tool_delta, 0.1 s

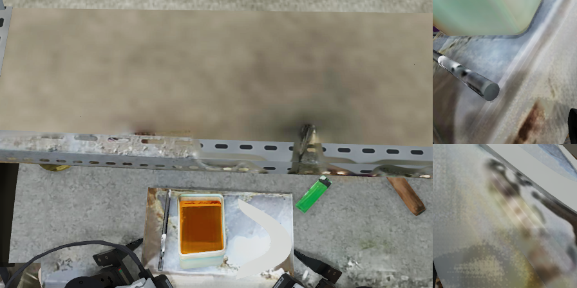R 171 1065 355, -58 36 73, 55 -49 67, 98. L -39 1048 362, 59 36 72, 53 50 -68, 98. Camera 1119, 5 87 50, 100 -6 0

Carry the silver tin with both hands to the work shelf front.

R539502520510519489500 L537493516492519511500
